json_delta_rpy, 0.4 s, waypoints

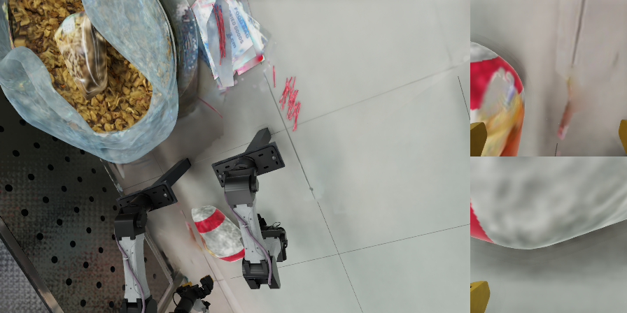R -366 20 68, -5 81 -59, 100 5 -1, 94. L -466 283 190, -3 -3 -100, -13 99 -2, 93. Camera 256 -500 1303, -22 33 -92, -40 -89 -23

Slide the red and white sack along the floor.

{"right": {"position": {"x": 12.9, "y": 5.5, "z": -9.7}, "rotation": {"roll": 1.6, "pitch": -1.8, "yaw": -0.9}}, "left": {"position": {"x": -1.3, "y": -0.1, "z": 1.6}, "rotation": {"roll": -0.1, "pitch": 0.3, "yaw": 0.0}, "grip": 1.00}}
